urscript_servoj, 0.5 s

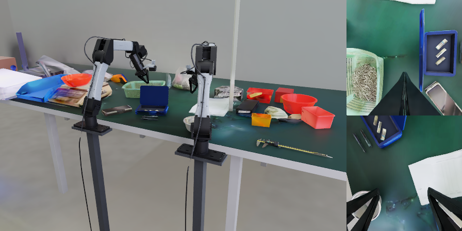R joints 19 123 122 -79 -19 -60, 411 -114 164, 5 36 -93, 99 -17 -1, 97. L joints -1 116 109 -66 18 67, 454 247 160, 27 -32 -91, -93 -35 -15, 0. Camera -938 -675 559, 83 44 -36, 46 -89 -1
servoj([0.3278, 2.1505, 2.1289, -1.3724, -0.3320, -1.0464]) # right
rq_move(2) # right
servoj([-0.0258, 2.0274, 1.9053, -1.1522, 0.3184, 1.1734]) # left
rq_move(255) # left

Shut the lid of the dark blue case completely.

servoj([0.3278, 2.1504, 2.1304, -1.3740, -0.3321, -1.0469]) # right
rq_move(0) # right
servoj([-0.0789, 1.9666, 1.6956, -0.9898, 0.3055, 1.1208]) # left
